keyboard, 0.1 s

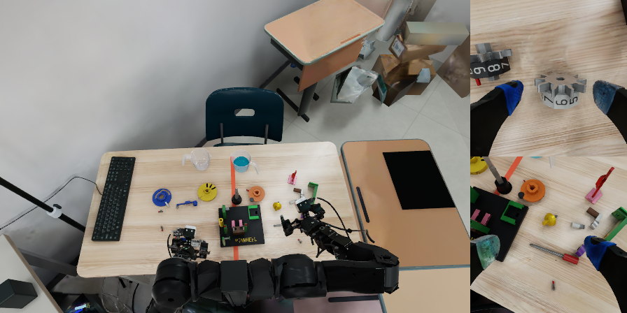R 203 1041 356, -34 66 67, 89 0 45, 91. L -192 1207 284, 9 81 57, 99 0 -15, 74. Camera 1242, -1 87 50, 100 2 0

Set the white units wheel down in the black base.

L> f2 w1 x1
